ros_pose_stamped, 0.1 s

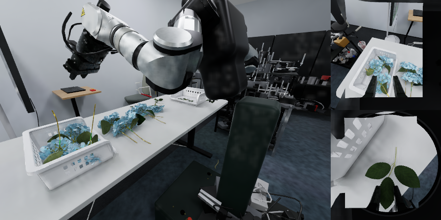R 166 -540 64, 21 -25 -95, -76 -64 0, 28. L 312 515 388, 73 23 -64, 29 -96 0, 35. Camera -301 685 451, 62 -70 -37, -75 -66 0
right_pose: {position: {x: 0.1655, y: -0.5398, z: 0.0638}, orientation: {x: 0.894, y: -0.416, z: 0.151, w: 0.068}}
right_gripper: {position: 0.0276}
left_pose: {position: {x: 0.3121, y: 0.5152, z: 0.3884}, orientation: {x: -0.896, y: -0.134, z: -0.418, w: 0.065}}
left_gripper: {position: 0.0350}

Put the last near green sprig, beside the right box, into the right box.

right_pose: {position: {x: 0.1769, y: -0.5328, z: 0.1239}, orientation: {x: 0.895, y: -0.413, z: 0.155, w: 0.069}}
right_gripper: {position: 0.0000}
left_pose: {position: {x: 0.3122, y: 0.5151, z: 0.3885}, orientation: {x: -0.896, y: -0.134, z: -0.418, w: 0.065}}
